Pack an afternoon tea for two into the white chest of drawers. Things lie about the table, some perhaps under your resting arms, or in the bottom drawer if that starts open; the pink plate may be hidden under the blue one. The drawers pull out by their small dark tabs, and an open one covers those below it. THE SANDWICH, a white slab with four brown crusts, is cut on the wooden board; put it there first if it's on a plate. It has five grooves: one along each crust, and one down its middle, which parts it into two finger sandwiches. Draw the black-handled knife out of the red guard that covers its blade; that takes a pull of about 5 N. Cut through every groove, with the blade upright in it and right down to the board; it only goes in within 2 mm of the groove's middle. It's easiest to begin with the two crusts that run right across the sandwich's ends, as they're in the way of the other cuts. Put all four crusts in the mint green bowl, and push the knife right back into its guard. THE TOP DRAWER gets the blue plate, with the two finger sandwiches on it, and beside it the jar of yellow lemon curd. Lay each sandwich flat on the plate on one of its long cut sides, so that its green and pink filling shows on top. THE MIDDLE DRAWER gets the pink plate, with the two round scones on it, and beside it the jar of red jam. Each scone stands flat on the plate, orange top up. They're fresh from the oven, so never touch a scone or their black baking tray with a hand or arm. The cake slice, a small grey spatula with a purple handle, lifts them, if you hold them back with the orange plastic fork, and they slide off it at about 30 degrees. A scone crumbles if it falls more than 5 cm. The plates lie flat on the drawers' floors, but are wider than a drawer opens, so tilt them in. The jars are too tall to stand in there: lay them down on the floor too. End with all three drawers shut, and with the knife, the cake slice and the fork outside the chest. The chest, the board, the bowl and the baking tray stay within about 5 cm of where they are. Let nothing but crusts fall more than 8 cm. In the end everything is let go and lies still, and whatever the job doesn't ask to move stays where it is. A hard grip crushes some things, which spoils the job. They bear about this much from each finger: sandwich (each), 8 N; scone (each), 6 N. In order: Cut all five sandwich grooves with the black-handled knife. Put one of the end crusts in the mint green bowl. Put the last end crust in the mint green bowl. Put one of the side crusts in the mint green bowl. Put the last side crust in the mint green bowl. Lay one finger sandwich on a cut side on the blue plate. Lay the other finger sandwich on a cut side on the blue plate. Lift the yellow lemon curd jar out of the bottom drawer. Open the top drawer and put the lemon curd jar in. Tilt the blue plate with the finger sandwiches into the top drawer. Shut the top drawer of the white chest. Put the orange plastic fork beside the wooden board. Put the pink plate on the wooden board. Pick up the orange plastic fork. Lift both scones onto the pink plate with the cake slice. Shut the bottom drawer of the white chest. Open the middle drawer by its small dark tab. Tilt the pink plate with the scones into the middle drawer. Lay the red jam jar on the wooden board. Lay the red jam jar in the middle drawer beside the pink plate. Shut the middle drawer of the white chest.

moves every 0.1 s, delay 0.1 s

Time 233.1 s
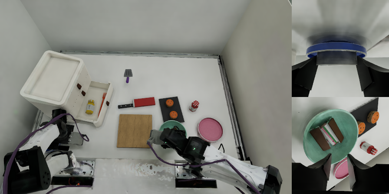C562 R541715311484582554516448584033 L381736307461592499499498400079

L500501500500500499510
hold
hold
hold
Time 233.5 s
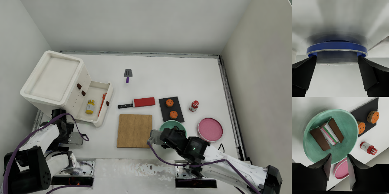C562 R541715311484582554516448584033 L381736308461592499499499400090

hold
hold
hold
L504485494498500499500
L507470488495500499500
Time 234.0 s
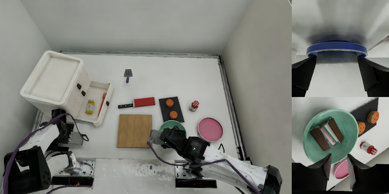C562 R541715311484582554516448584033 L381736307461592499499499400090

L506460495498500499500
L504456507502500500500
L503471506
L504485501
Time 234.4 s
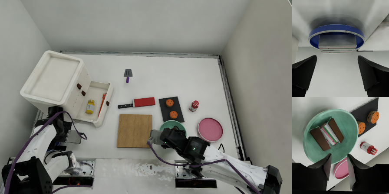C562 R541715311484582554516448584033 L381727308461592500498499400090

L504493497
L503493499
L502493502
L502493503
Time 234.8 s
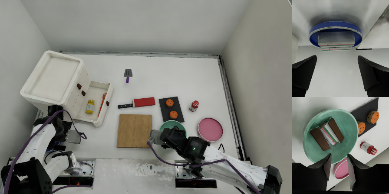C562 R541715311484582554516448584033 L381725307462592498498497400090

L502493504
L501495503
L500497502
hold
